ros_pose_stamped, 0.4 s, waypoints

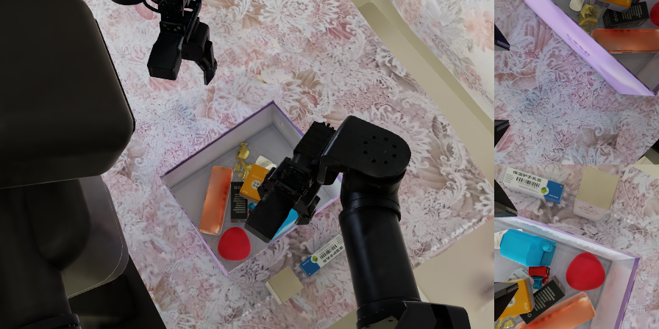R 315 -61 150, -15 -7 -99, -52 85 2, 68. L 246 258 181, -10 -14 -98, -82 57 0, 70. Camera 173 -221 955, 13 31 -94, 92 -39 0
right_pose: {position: {x: 0.3148, y: -0.0605, z: 0.1505}, orientation: {x: 0.271, y: -0.959, z: 0.014, w: 0.084}}
right_gripper: {position: 0.0681}
left_pose: {position: {x: 0.2464, y: 0.2578, z: 0.1812}, orientation: {x: 0.459, y: -0.884, z: 0.040, w: 0.079}}
left_gripper: {position: 0.0698}

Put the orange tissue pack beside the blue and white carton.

right_pose: {position: {x: 0.3072, y: 0.0325, z: 0.1063}, orientation: {x: 0.357, y: -0.934, z: 0.002, w: 0.005}}
right_gripper: {position: 0.0691}
left_pose: {position: {x: 0.2465, y: 0.2579, z: 0.1814}, orientation: {x: 0.459, y: -0.884, z: 0.040, w: 0.079}}
left_gripper: {position: 0.0701}
